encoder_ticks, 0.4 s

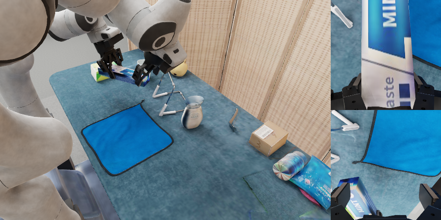R joints -87 18 112 -137 10 132 43, 423 9 252, -13 39 -91, -94 -35 -2, 85. L joints 35 -19 -33 -162 -52 145 58, 385 250 158, 19 -27 -94, -83 -56 -1, 53. Camera 140 -627 698, 37 66 -65, 87 -49 0
1053,2254,3323,495,2160,3553,2534,85,2449,1828,1676,204,1453,3698,2704,53

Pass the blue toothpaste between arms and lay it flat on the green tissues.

1055,2257,3322,490,2154,3545,2555,85,2525,1827,1706,195,1503,3712,2654,13
